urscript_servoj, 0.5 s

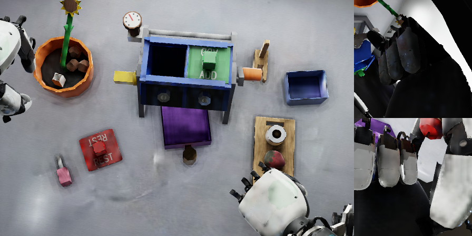R joints -52 -51 35 30 25 -121, 320 -134 39, -19 17 -97, -71 -70 1, 20, tips 44 96 67, 46 49 73, 27 74 5, 40 74 -9, 51 73 -27. L joints 11 -34 56 40 18 11, 456 279 191, 2 -70 -71, 100 2 0, 36, tips 35 -104 70, 35 -42 72, 12 -75 5, 24 -76 -10, 38 -78 -26. Camera 229 24 890, 27 3 -96, 11 -99 0
servoj([-0.9129, -0.8855, 0.6149, 0.5274, 0.4395, -2.1164]) # right
rq_move(201) # right
set_thumb([0.044, 0.096, 0.067]) # right
set_index([0.046, 0.049, 0.073]) # right
set_middle([0.027, 0.074, 0.005]) # right
set_ring([0.040, 0.074, -0.009]) # right
set_little([0.051, 0.073, -0.027]) # right
servoj([0.1990, -0.5882, 0.9738, 0.6954, 0.3106, 0.1916]) # left
rq_move(158) # left
set_thumb([0.035, -0.104, 0.070]) # left
set_index([0.035, -0.042, 0.072]) # left
set_middle([0.012, -0.075, 0.005]) # left
set_ring([0.024, -0.076, -0.010]) # left
set_little([0.038, -0.078, -0.026]) # left

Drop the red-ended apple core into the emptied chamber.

servoj([-0.7694, -0.7612, 0.5430, 0.6495, 0.3090, -2.2056]) # right
rq_move(255) # right
set_thumb([0.044, 0.097, 0.067]) # right
rq_move(140) # left
set_thumb([0.035, -0.103, 0.070]) # left
